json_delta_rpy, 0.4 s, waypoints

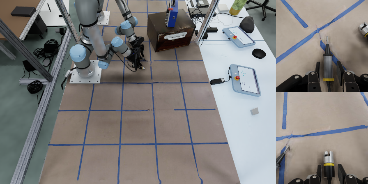R 459 -338 30, 57 -9 -82, -16 -99 1, 31. L 472 -224 29, 44 -36 -82, -63 -78 0, 32. Camera 436 -1136 1006, 0 49 -87, 100 -1 0

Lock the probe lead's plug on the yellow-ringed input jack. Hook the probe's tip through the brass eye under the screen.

{"right": {"position": {"x": 3.5, "y": -0.7, "z": -8.4}}, "left": {"position": {"x": 1.8, "y": -1.9, "z": -8.2}, "rotation": {"roll": -0.1, "pitch": 0.0, "yaw": 0.0}, "grip": 0.35}}
